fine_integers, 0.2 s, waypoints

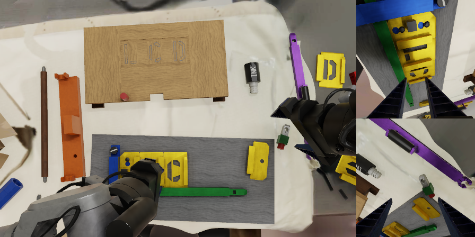R 345 -253 66, 11 20 -97, -73 -64 -22, 88. L 238 23 52, 16 -23 -96, 98 -10 19, 37. Camera 304 1 749, 10 -3 -100, 0 -100 3
34496,-25287,6573,-26542,11881,-242,8829,23844,2310,5213,21420,18892,-421,3673

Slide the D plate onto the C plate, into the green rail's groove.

37993,-27963,6758,-27738,10047,-1205,8911,22710,4584,5055,20389,19070,-2326,3486
